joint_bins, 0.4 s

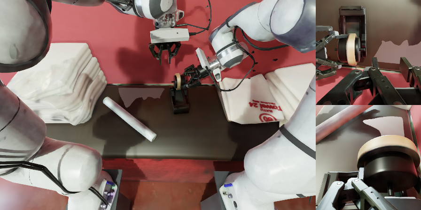R joints 4 21 0 -124 69 117 36, 517 -79 145, -8 83 -56, 99 11 4, 74. L joints -8 1 -23 -114 -1 116 -38, 481 16 309, 0 -3 -100, -11 99 -3, 38. Camera -117 28 728, 63 3 -78, 2 -100 -2

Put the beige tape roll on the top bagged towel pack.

128 119 128 124 126 126 133 97 117 146 126 143 137 128 112 110
